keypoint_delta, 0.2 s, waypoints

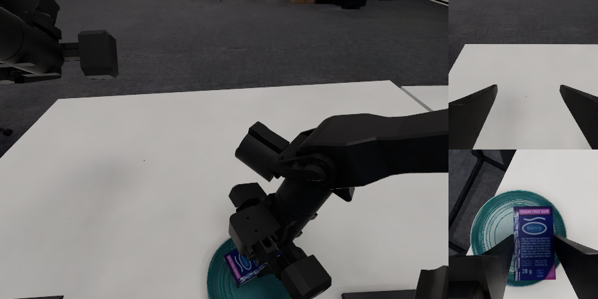R 34 393 148, -38 91 -19, -45 0 90, 47. L -259 159 376, -3 64 77, 100 1 4, 86. Camera 460, -3 69 73, 100 4 0

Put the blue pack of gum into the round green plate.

R503502493499500502501500490
